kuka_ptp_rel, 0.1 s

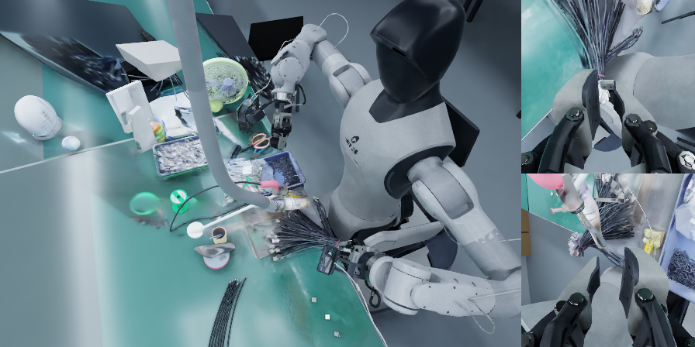R joints 65 -1 -47 -139 59 39 44, 305 -135 220, 34 68 -65, 14 -72 -68, 17. L joints 121 -23 -133 -126 -34 -5 -82, 275 246 204, 13 -74 -66, -50 -62 60, 10. Camera 621 552 1121, -20 -55 -81, -94 34 0

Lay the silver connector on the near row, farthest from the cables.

R: PTP_REL {A1 -0.52, A2 -5.22, A3 0.39, A4 0.02, A5 3.41, A6 4.51, A7 -4.49}
R: GRIP(16.2)
L: PTP_REL {A1 3.80, A2 -0.47, A3 -2.71, A4 -0.53, A5 4.83, A6 -1.36, A7 -0.64}
L: GRIP(0.0)
